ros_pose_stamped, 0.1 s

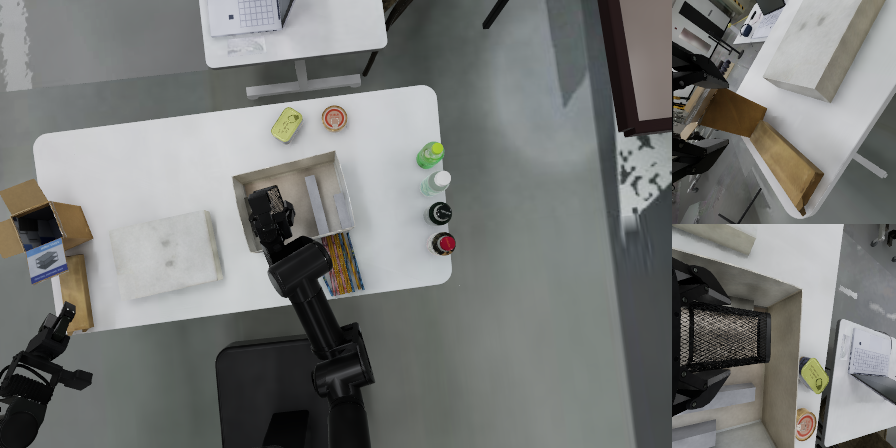R 598 -89 140, 57 10 -82, 19 -98 1, 76. L 394 458 184, 70 3 -71, -40 85 -35, 60. Camera 470 -233 1366, 6 -2 -100, -11 -99 1
right_pose: {position: {x: 0.5984, y: -0.0892, z: 0.1396}, orientation: {x: -0.948, y: -0.092, z: -0.303, w: 0.022}}
right_gripper: {position: 0.0757}
left_pose: {position: {x: 0.3942, y: 0.4584, z: 0.1837}, orientation: {x: -0.262, y: 0.887, z: -0.090, w: 0.369}}
left_gripper: {position: 0.0602}

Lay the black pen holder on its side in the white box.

right_pose: {position: {x: 0.6032, y: -0.0895, z: 0.1162}, orientation: {x: -0.960, y: -0.074, z: -0.271, w: 0.020}}
right_gripper: {position: 0.0359}
left_pose: {position: {x: 0.3941, y: 0.4583, z: 0.1836}, orientation: {x: -0.261, y: 0.887, z: -0.089, w: 0.370}}
left_gripper: {position: 0.0596}
